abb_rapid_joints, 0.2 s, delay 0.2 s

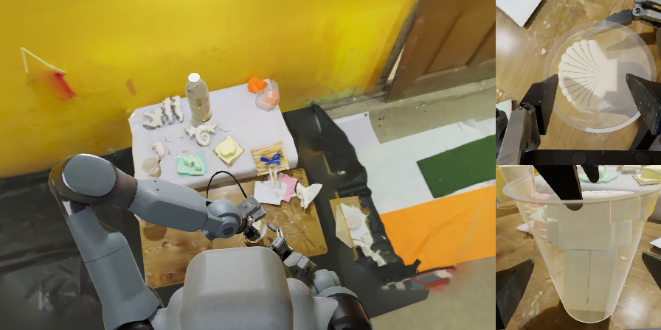R joints -106 67 25 119 7 5 -28, 304 -54 54, 69 68 -25, 70 -71 -1, 94. L joints 123 73 -80 -126 -135 22 -30, 308 -49 118, 17 -29 -94, -86 -51 0, 61. Camera -6 -13 1285, 42 -3 -91, -7 -100 0
T_ROB_R: MoveAbsJ [-106.1,66.9,25.0,119.5,7.2,5.0,-28.3], vmax, fine, tool0;
T_ROB_R: g_MoveTo 94.2;
T_ROB_L: MoveAbsJ [123.1,73.0,-79.9,-126.4,-135.5,21.8,-30.3], vmax, fine, tool0;
T_ROB_L: g_MoveTo 60.8;

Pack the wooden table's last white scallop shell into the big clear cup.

T_ROB_R: MoveAbsJ [-113.3,64.7,30.4,110.4,18.4,31.1,-35.9], vmax, fine, tool0;
T_ROB_R: g_MoveTo 94.7;
T_ROB_L: MoveAbsJ [113.1,60.8,-79.2,-131.2,-133.6,31.0,-24.3], vmax, fine, tool0;
T_ROB_L: g_MoveTo 60.6;
